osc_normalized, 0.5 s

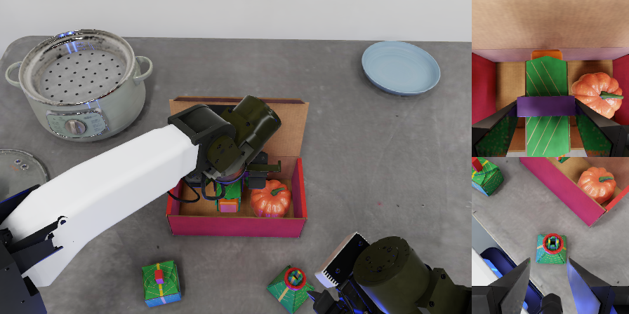R 161 -122 140, 41 41 -81, 71 -70 -1, 37. L 355 13 123, 40 -2 -92, -3 -100 1, 53. Camera 1 9 689, 57 -1 -82, -1 -100 1

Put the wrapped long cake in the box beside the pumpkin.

[0.000, 0.000, 0.000, 0.000, 0.000, 0.000, 0.17, 0.000, -0.021, -0.357, 0.002, -0.004, 0.000, 0.74]
